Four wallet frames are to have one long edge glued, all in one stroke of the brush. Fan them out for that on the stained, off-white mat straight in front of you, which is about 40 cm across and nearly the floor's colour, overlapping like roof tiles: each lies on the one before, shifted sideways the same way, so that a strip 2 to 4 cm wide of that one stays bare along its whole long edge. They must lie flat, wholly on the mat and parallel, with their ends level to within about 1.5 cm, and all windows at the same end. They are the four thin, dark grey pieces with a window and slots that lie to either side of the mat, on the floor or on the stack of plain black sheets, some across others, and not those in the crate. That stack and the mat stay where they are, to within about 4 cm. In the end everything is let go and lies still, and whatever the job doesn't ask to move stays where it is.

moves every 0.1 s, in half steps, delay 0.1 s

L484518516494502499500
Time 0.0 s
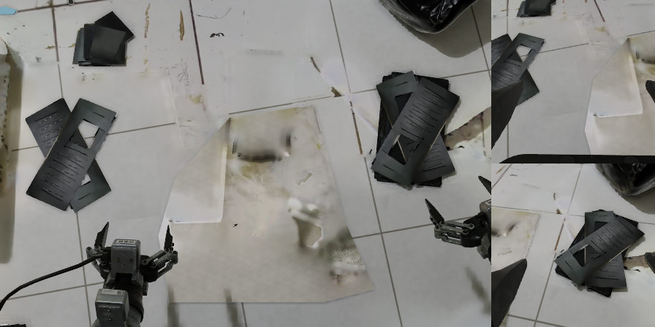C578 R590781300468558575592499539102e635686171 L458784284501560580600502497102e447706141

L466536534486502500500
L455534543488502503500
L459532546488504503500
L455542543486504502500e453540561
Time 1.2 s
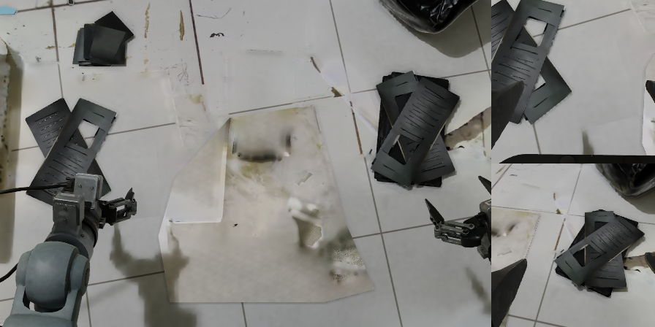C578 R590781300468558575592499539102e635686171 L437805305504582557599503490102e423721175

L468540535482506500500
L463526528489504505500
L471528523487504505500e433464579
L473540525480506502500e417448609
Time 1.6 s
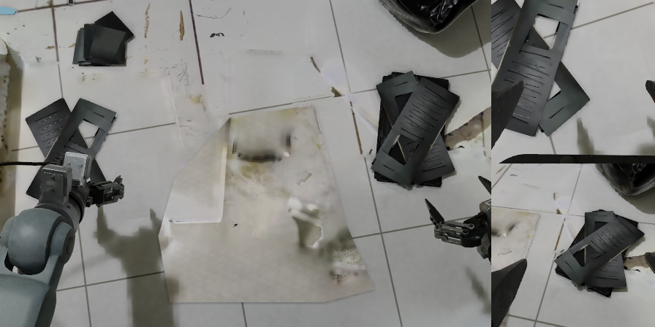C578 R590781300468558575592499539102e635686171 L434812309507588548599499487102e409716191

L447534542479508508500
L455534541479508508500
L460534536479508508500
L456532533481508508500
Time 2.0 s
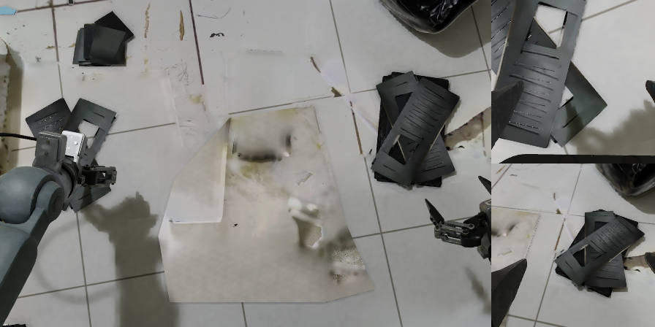C578 R590781300468558575592499539102e635686171 L426819317506594534598500482102e398706214

L458528531481510508500
L461526528479510508500e497446618
L461522528479510508500
L460520530481510508500
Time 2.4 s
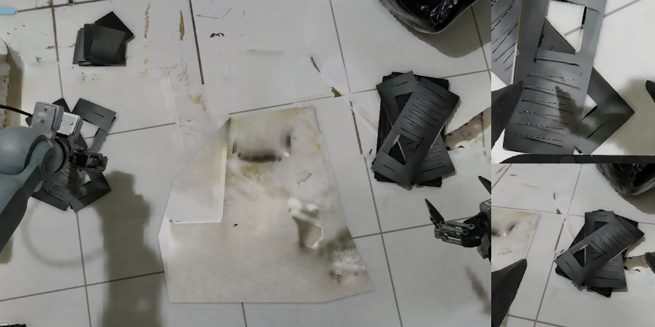C578 R590781300468558575592499539102e635686171 L420824322505598519597500475102e396698236

L470512519489504507500
L470510515491506507500
L477514509487508505500
L480508516489506505500
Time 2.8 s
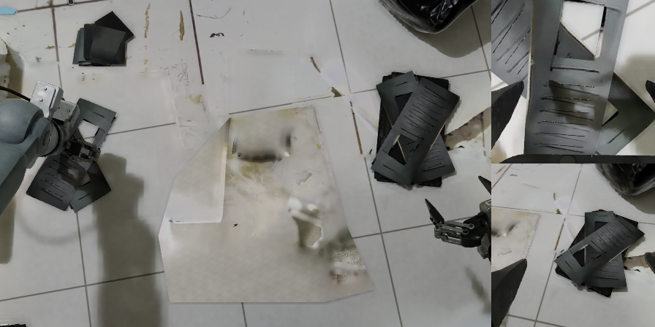C578 R590781300468558575592499539102e635686171 L417828325503599510595500469102e400693250

L478504514491508505500
L479508508491510505500
L481508510491508505500
L485504508495504506500e524484539
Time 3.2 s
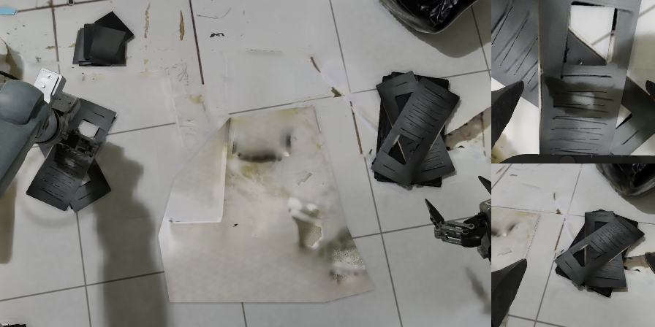C578 R590781300468558575592499539102e635686171 L414829327501600503593500463102e406691259

L485502508495508506500e522482537
L479504508495516506500
L485504512498512504500
L487502507
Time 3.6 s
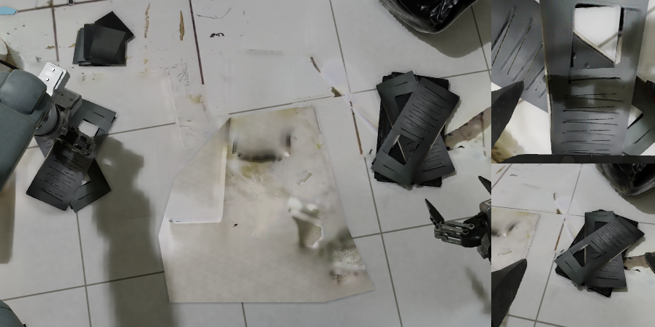C578 R590781300468558575592499539102e635686171 L412830328499600500590501457102e410690265

L494500503e507494511
Le503494508
L496498504
L498498504
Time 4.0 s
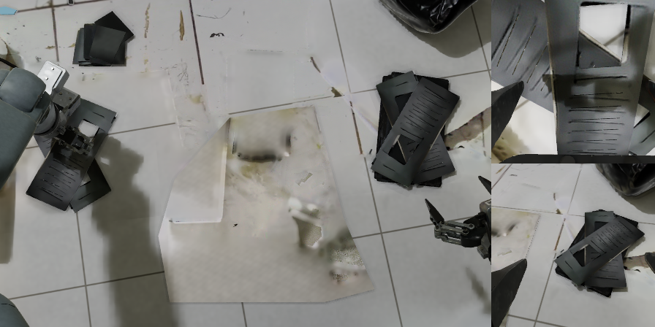C578 R590781300468558575592499539102e635686171 L412830329499600500590501456102e411689266

hold
hold
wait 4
L503504494
L505506491
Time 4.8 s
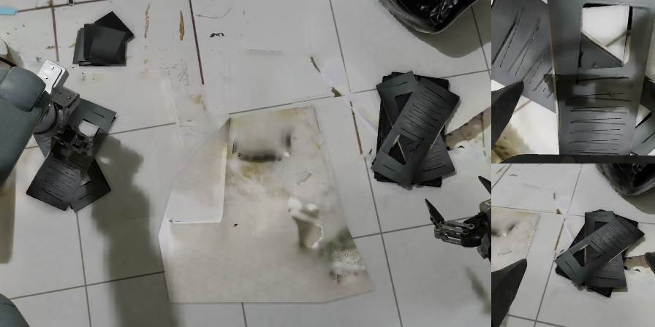C578 R590781300468558575592499539102e635686171 L411830329498600501590502456102e411689266

L509506489
L509508489
L509508489e505490511
L507508489e507488513
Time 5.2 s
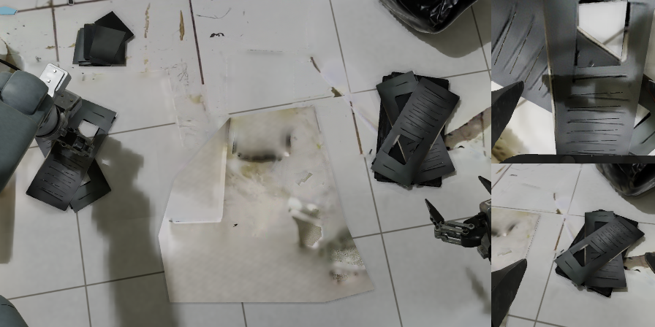C578 R590781300468558575592499539102e635686171 L413831327499600501591501458102e411689266

L501508488
L507510491
L509508491
L509512491
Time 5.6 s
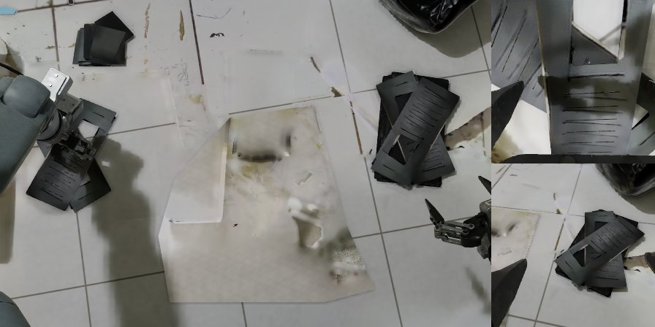C578 R590781300468558575592499539102e635686171 L413833326498600501590502456102e412688267

L507514493e515500514
L505512494e514496516
L494508497
L494506499
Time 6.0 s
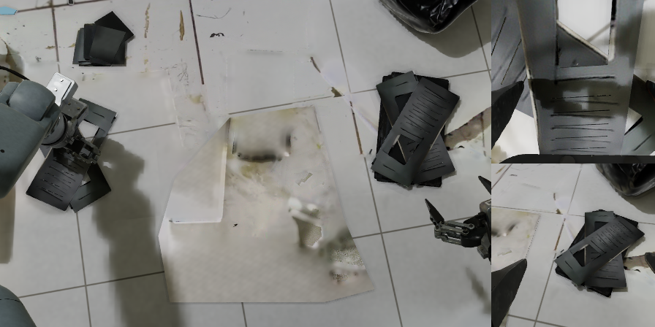C578 R590781300468558575592499539102e635686171 L415835325499600501590501456102e413688269

L500508498
L502512496
L502512496e517504512
L500512496e517502512
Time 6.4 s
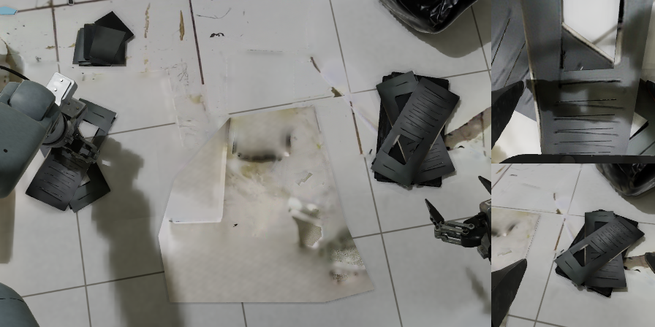C578 R590781300468558575592499539102e635686171 L415837325499600501590501457102e415689270

L494510495
L500500500
hold
L500500498
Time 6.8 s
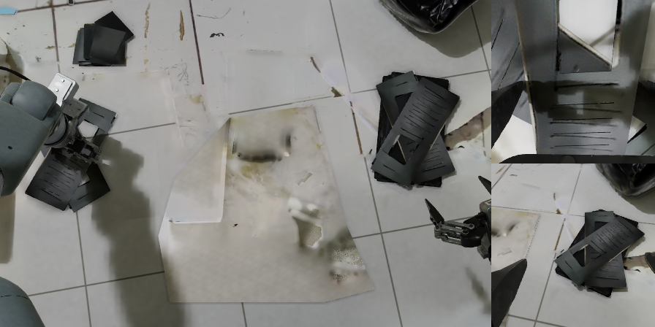C578 R590781300468558575592499539102e635686171 L415837326498600501590502456102e416689271

L502500496
L502498496498500498486
L500498498498500498486
L500498498500500500478
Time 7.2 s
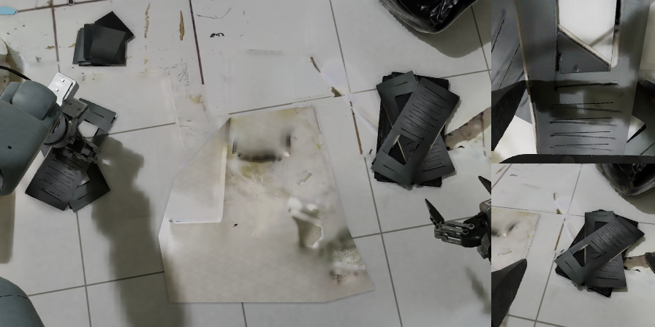C578 R590781300468558575592499539102e635686171 L414836326499600500590501457093e416689271

L503500494500500500483
L503502494500500500487
L501502494500500500489e505496507
L501490494498500500489e499482508
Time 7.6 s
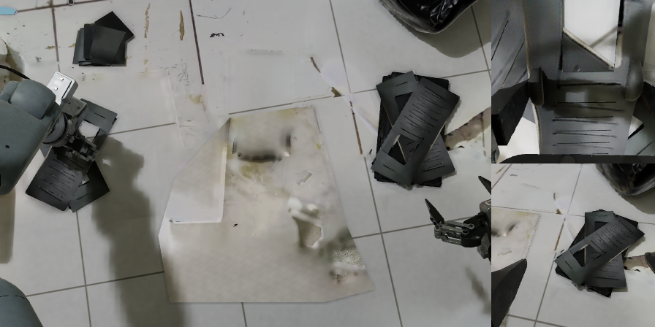C578 R590781300468558575592499539102e635686171 L415836326499600501590501457088e415687271

L499478494498502502489
L502456500
L502440500
L506460501
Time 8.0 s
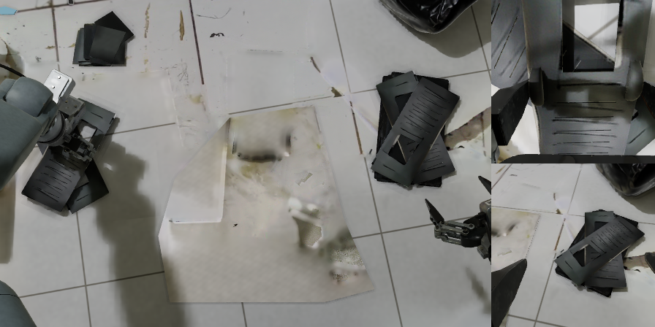C578 R590781300468558575592499539102e635686171 L414828325498600500590502457088e412682271

L508486499
L507500495
hold
hold
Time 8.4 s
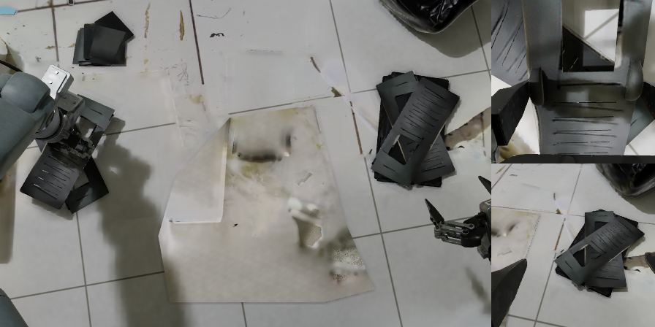C578 R590781300468558575592499539102e635686171 L415826325499600500590501456088e410678270

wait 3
L525488491500494500490
L550476482500488500490
L558476482500490496490
L566488483500492496490
L567496477500490498490e508482515
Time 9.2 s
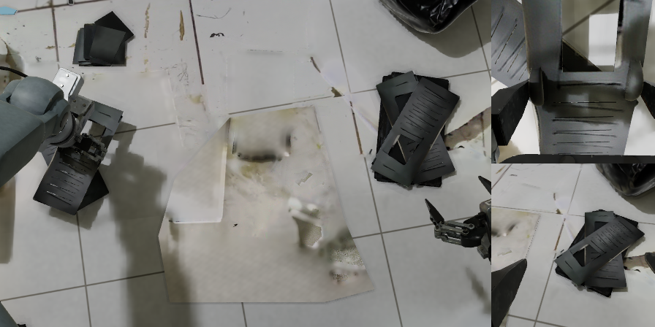C578 R590781300468558575592499539102e635686171 L423823322498600501594502465088e408675270

L580498473498490496490e516482522
L544498483
L542498485500496500490
L556498482502490502490
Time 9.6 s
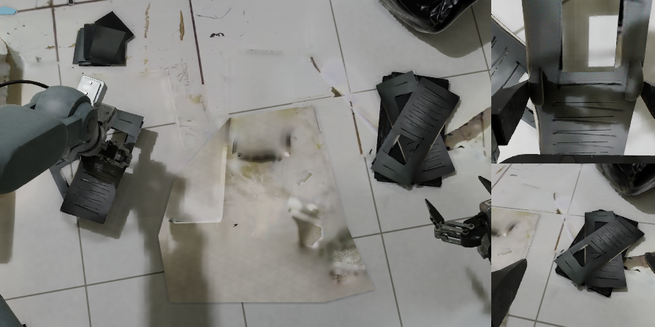C578 R590781300468558575592499539102e635686171 L434822318498600500596502471088e410673272

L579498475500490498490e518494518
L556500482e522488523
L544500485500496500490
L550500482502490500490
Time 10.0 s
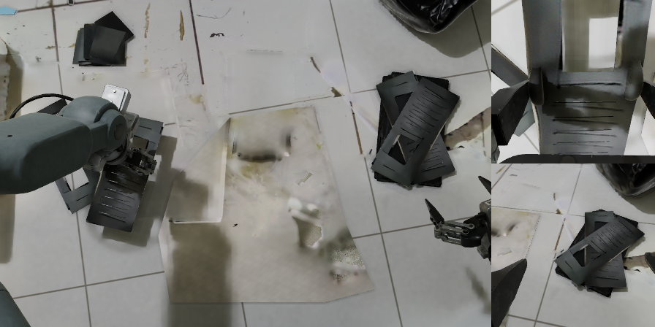C578 R590781300468558575592499539102e635686171 L445822314499600500597501476088e412673274

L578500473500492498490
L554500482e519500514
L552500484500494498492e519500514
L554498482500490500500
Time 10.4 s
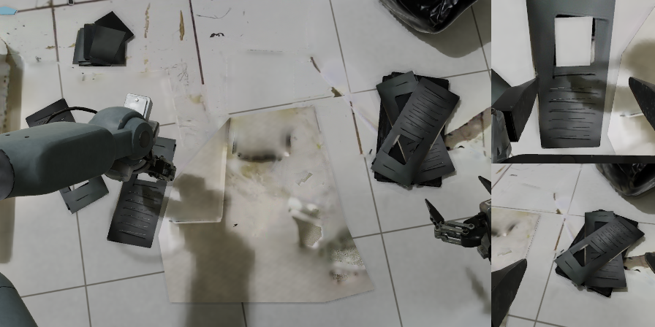C578 R590781300468558575592499539102e635686171 L456822310499600500598501483077e414674276

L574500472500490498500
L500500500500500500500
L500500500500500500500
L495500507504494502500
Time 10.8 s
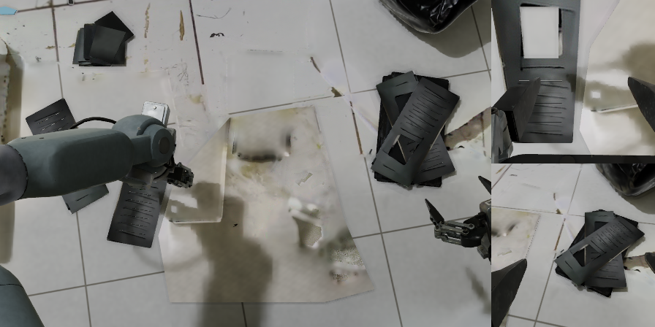C578 R590781300468558575592499539102e635686171 L462822307499600499599501486077e416675277

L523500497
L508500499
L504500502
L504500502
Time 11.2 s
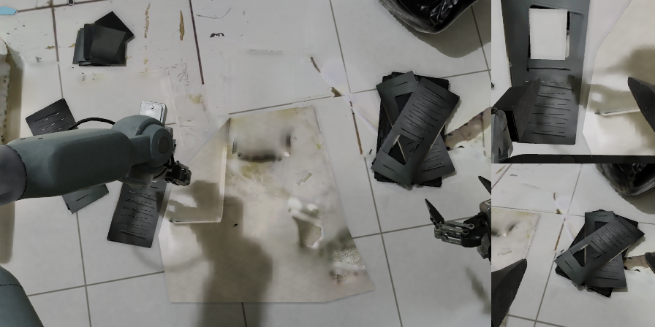C578 R590781300468558575592499539102e635686171 L463822308499600500599501488077e416675277

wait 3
L486504500500502500525
L470510499500504500525
L458514495498504502517
L458516495498506502500
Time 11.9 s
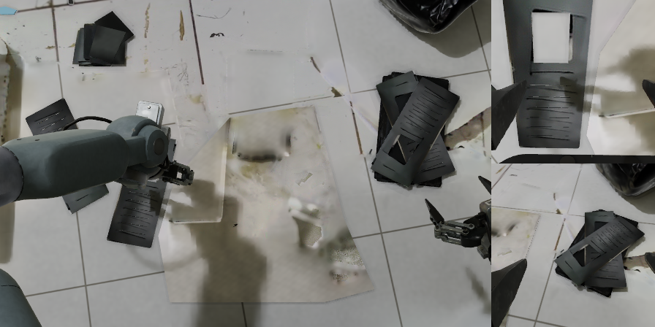C578 R590781300468558575592499539102e635686171 L459824308499600500599501485101e415675276

L466516498
L470516497500504502500
L478512496
L482510496498502500500
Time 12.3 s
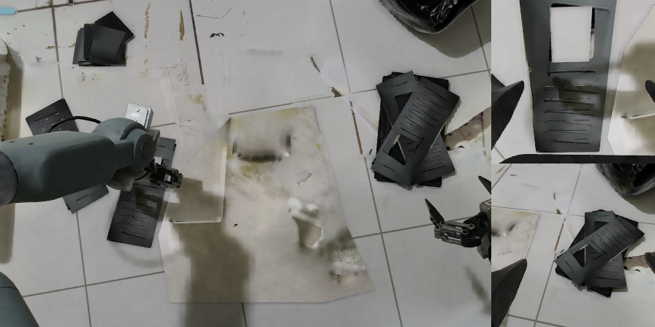C578 R590781300468558575592499539102e635686171 L455826307499600501598501482101e415675276

L484512498498504500500e511494509
L480512498e513494512
L484512502500504502500
L486512502502504502500
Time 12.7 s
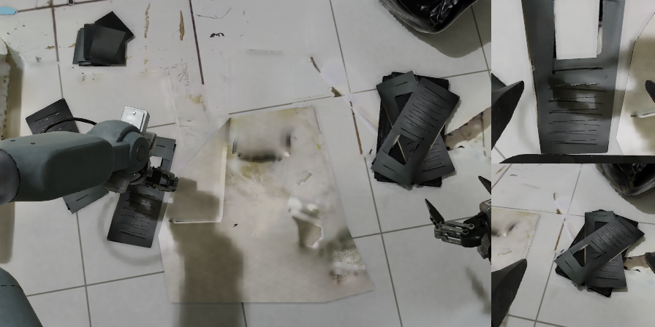C578 R590781300468558575592499539102e635686171 L453829307500600500598500479101e416675277

L490510501
L494506497
L496502502
L496502502
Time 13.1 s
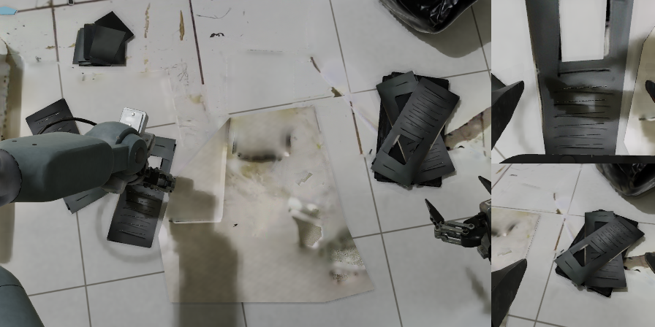C578 R590781300468558575592499539102e635686171 L452830307499600500598501478101e416676277

hold
hold
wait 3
L498506498
L498510498
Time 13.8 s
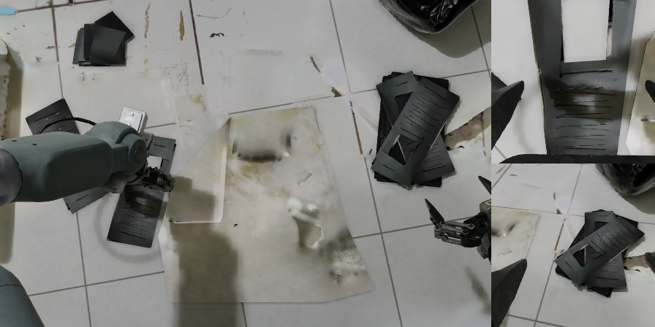C578 R590781300468558575592499539102e635686171 L452830307499600500598501478101e417676277

L498510498
L498512500
L498514500
L498512498
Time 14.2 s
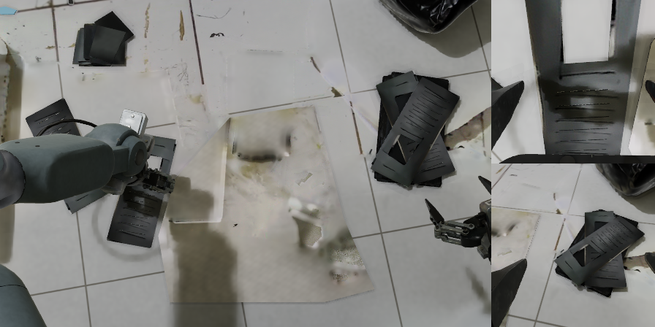C578 R590781300468558575592499539102e635686171 L451833307499600500598501478101e418678277

L498512500e515502510
L498512500e517504510
L496510502
L496508504
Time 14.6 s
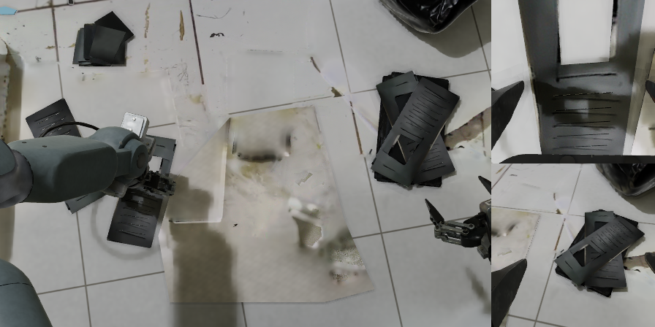C578 R590781300468558575592499539102e635686171 L451835306499600500597501478101e420679278

L500508500
L500508500
L500510500
L500510500
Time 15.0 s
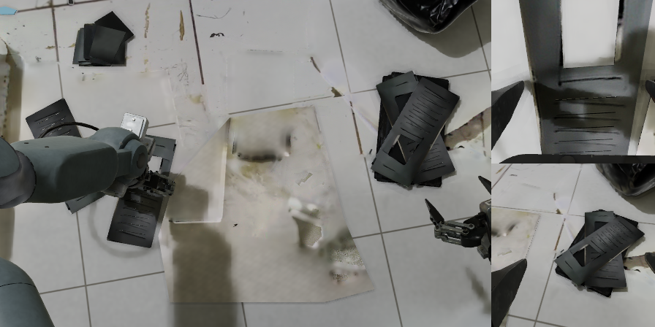C578 R590781300468558575592499539102e635686171 L451837306499600500598501478101e420680278

L500508500
L500500500
hold
L500498498
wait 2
L500496498500500500486
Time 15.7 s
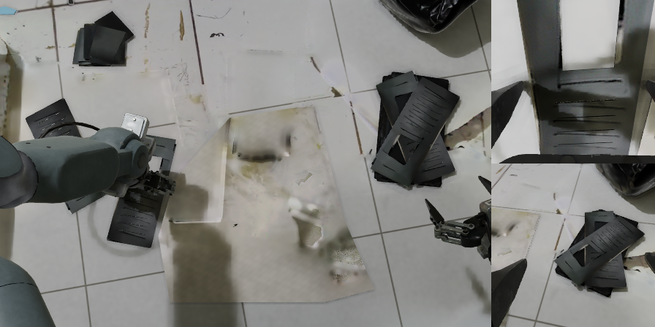C578 R590781300468558575592499539102e635686171 L451837307499600500598501478102e421681278

L500494500500500500486
L500496500500500500478
L500494496500500500484
L500496496500500500489
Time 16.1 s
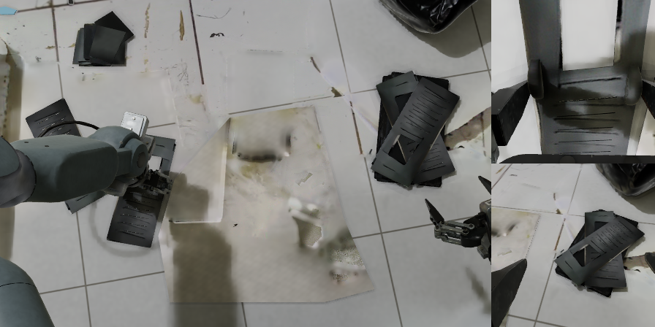C578 R590781300468558575592499539102e635686171 L451836307499600501597501478088e420680278

L500498498500500500489
L498486502500500500489
L498474502
L498452502
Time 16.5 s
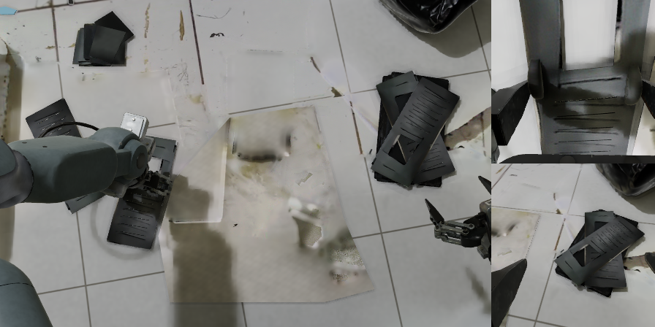C578 R590781300468558575592499539102e635686171 L451833307499600501597501478088e419677278

L500438498
L502458500
L504486498
L502500496
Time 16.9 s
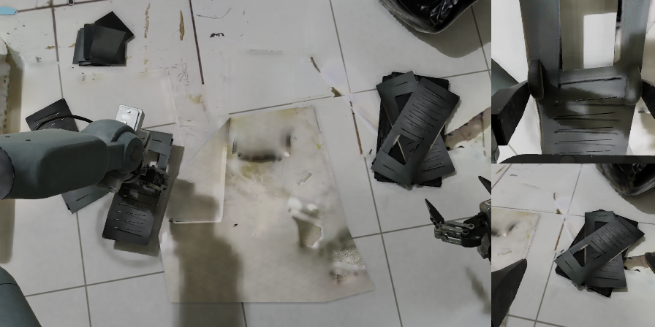C578 R590781300468558575592499539102e635686171 L451826307499600501597501478088e416672278

hold
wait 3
L527490493500494500490
L554480484500488500490
L568478486500490498490
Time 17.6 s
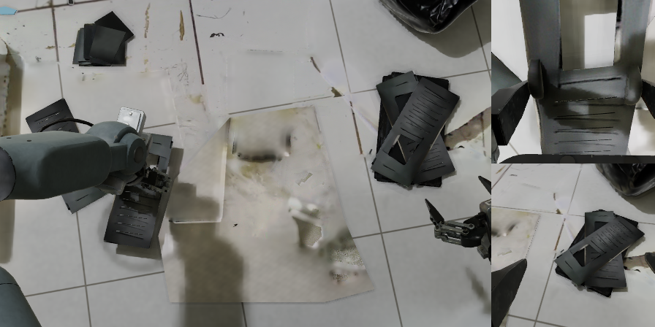C578 R590781300468558575592499539102e635686171 L455824304498600500598502483088e417672278

L570486488500490498490
L572494488500490498490
L578498483500490498490
L556498486500492498490e508524499
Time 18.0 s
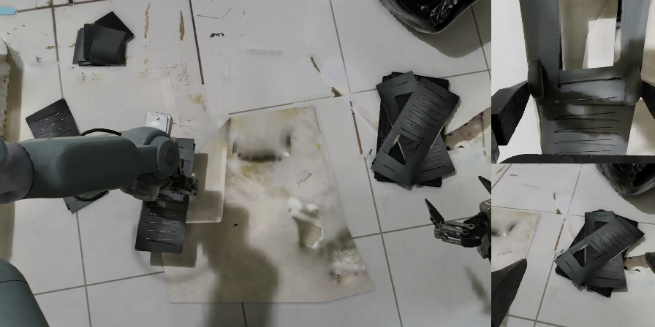C578 R590781300468558575592499539102e635686171 L468823302498600500600502491088e420674280

L556498486500494498490e506528497
L564500485500490498490
L581500481500488498490
L556498486500492498490
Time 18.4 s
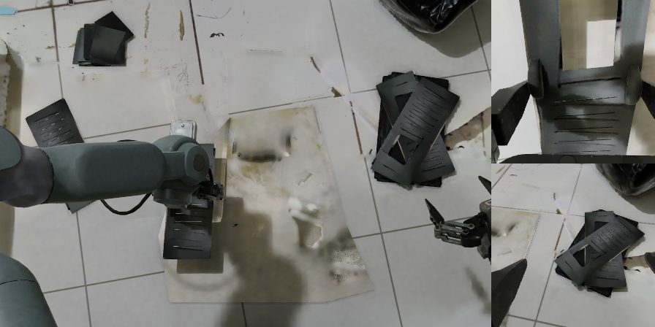C578 R590781300468558575592499539102e635686171 L480823298498600500600502498088e423679280

L556502488500494498490
L560504487502490500490
L578506483500488498490e525550493
L552504488500492498490e510544485
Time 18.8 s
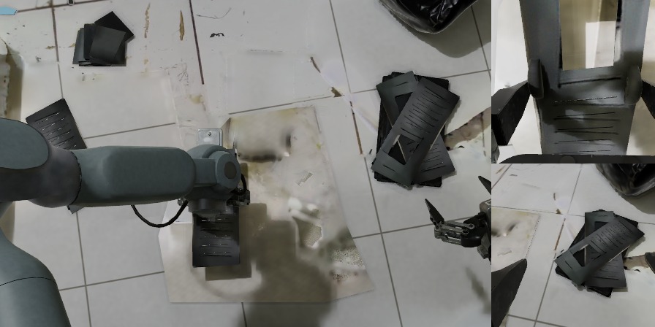C578 R590781300468558575592499539102e635686171 L491823296498600500600502503088e429683282

L547522491500488498490
L547538493500484500490
L537530492500490500490
L510530499e504542478
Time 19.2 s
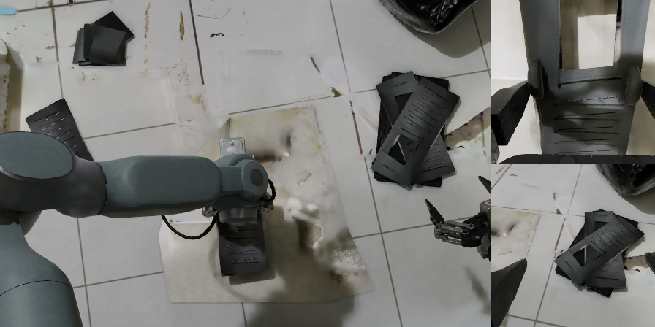C578 R590781300468558575592499539102e635686171 L502829292499600499599501511088e434693279

L501534508e499544474
L500534500
L500524504
L501510506500498498514
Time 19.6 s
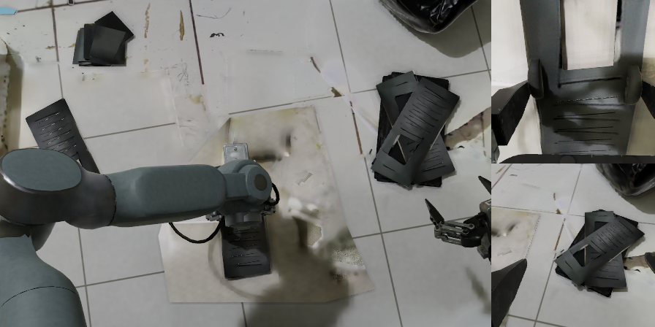C578 R590781300468558575592499539102e635686171 L501835292498600499599502512088e435699276

L502504504500500498514
L502500504502500500511
hold
hold
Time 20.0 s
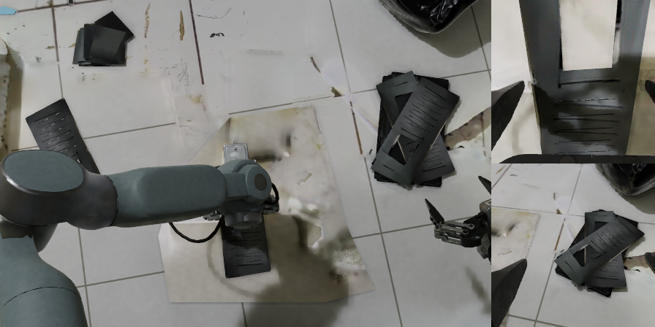C578 R590781300468558575592499539102e635686171 L501835293499600499599502512101e435700276

hold
hold
L500484502
L500468500
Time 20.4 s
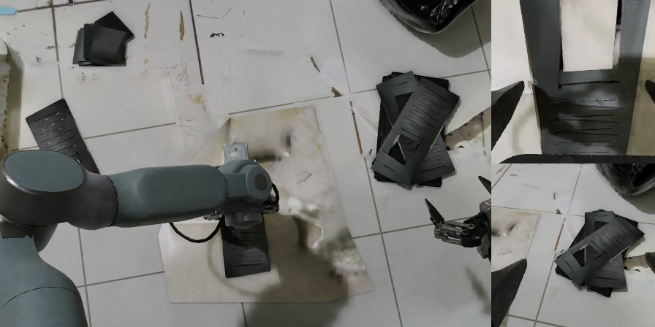C578 R590781300468558575592499539102e635686171 L501834292498600499599502512101e434699276

L502434504e464478496
L504410504e454472495
L510438503
L510478501
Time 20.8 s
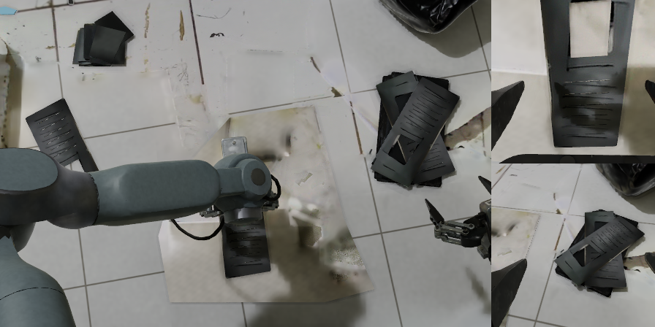C578 R590781300468558575592499539102e635686171 L502821294498600500599502512101e429696276

hold
hold
hold
L469502509498514500500
L441502519498530500500
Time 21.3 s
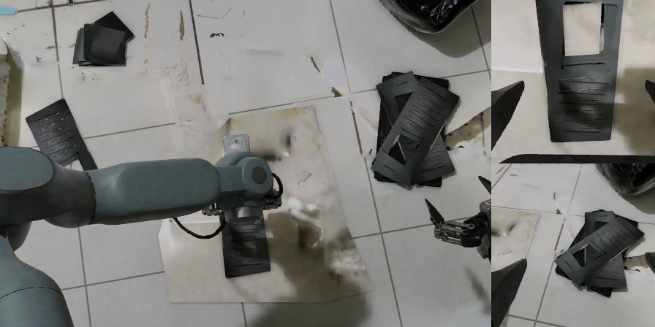C578 R590781300468558575592499539102e635686171 L501821293500600499600500507101e427694276

L443502524502522502500
L447502522502522502500
L441504519500530500500
L445502520500520500500e473484491
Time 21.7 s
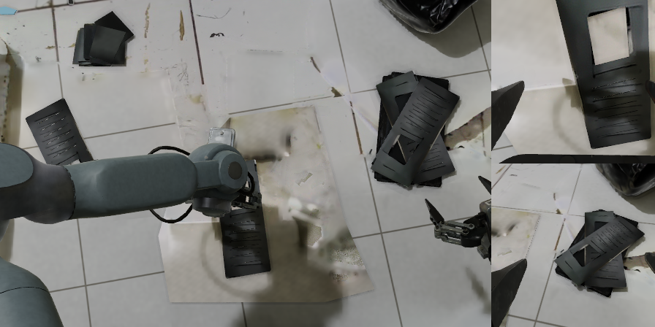C578 R590781300468558575592499539102e635686171 L489822297499600499599501486101e423689276

L445502522500522502500e477482493
L443504524500532500500
L451502521502522500500
L445502520502522502500
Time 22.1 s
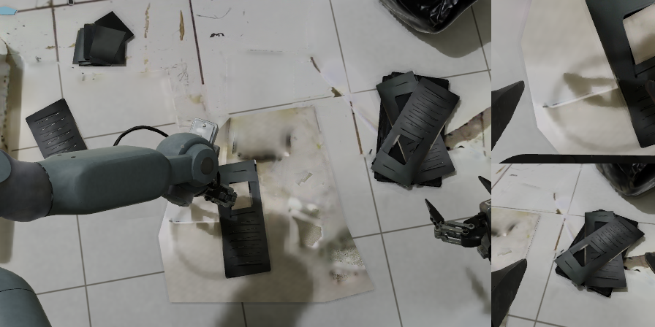C578 R590781300468558575592499539102e635686171 L480822300499600500596501471101e419685275

L441504519500534500500e498458516
L450502518500518502500e508458521
L445502520500520504500
L447502522500534500500
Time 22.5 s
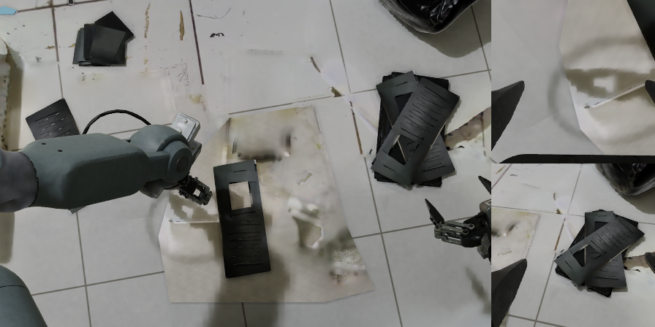C578 R590781300468558575592499539102e635686171 L470823303500600500587499451101e418677277

L424504528502538504500
L425504526502536504500e515456524
L431504522500536502500e525456527
L428502528500540502500
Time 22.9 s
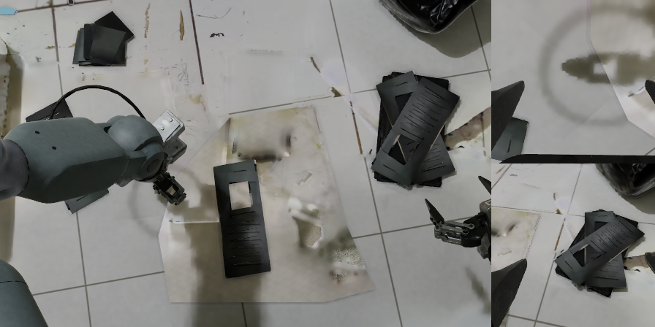C578 R590781300468558575592499539102e635686171 L458824308500600500570500428101e419671280

L431504526502538502500
L435504525502536502500
L441504521500536502500
L441502525502538502500
